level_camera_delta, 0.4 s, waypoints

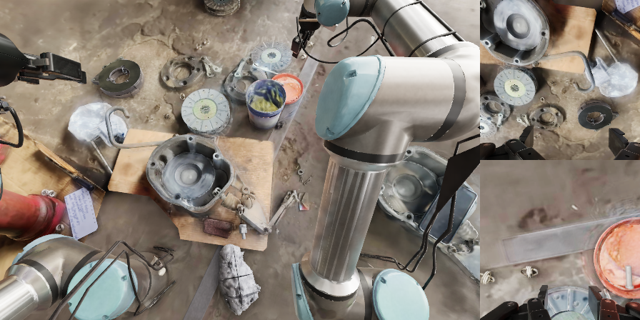R 200 656 698, -7 100 5, -60 0 -80, 50. L -349 347 311, 1 88 48, -100 1 1, 88. Camera 744, -3 93 37, 100 3 0

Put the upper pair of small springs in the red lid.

R543485549504507505501
